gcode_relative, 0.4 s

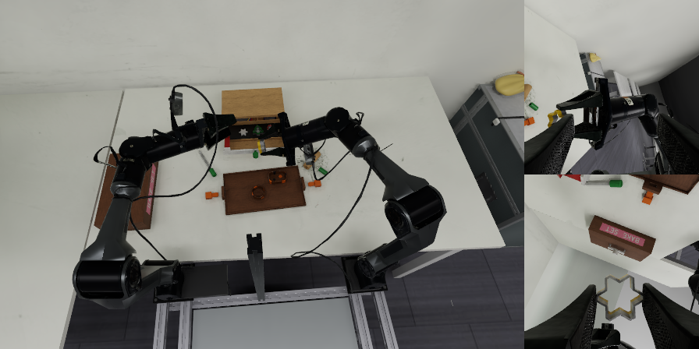R 298 -2 282, 13 83 -54, -92 -11 -38, 39. L 285 90 392, 41 -90 -12, -28 -25 93, 74. Camera -171 18 954, 49 -1 -87, -5 -100 -1

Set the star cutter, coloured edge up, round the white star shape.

T1 G91 G1 X4.0 Y12.4 Z46.9 A13.7 B5.4 C-3.8 S28.3
T2 G91 G1 X0.0 Y0.0 Z0.0 A0.0 B0.0 C0.0 S74.4
